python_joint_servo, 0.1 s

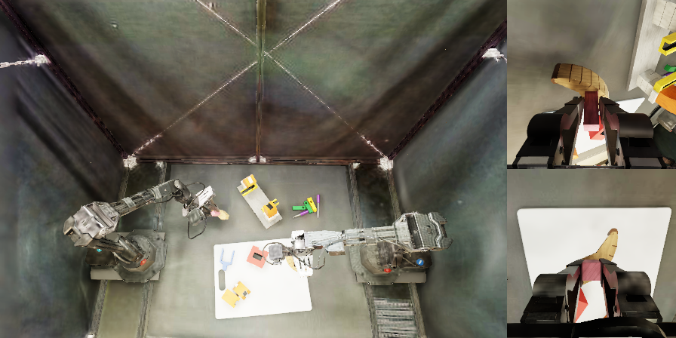R joints 1 -5 24 7 68 -7, -33 -145 134, -11 4 -99, -99 -10 11, 16. L joints 49 -7 44 130 -50 -30, 160 172 94, -20 -60 -78, 43 -77 48, 16. Camera -210 14 1247, 44 1 -90, 1 -100 0
right.servo_j([0.015, -0.083, 0.422, 0.125, 1.180, -0.121])
right.gripper.move(0.016)
left.servo_j([0.862, -0.121, 0.768, 2.263, -0.868, -0.517])
left.gripper.move(0.016)

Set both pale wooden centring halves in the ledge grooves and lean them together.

right.servo_j([-0.138, -0.217, 0.520, 0.196, 1.131, -0.336])
right.gripper.move(0.000)
left.servo_j([0.877, -0.170, 0.822, 2.133, -0.809, -0.367])
left.gripper.move(0.000)
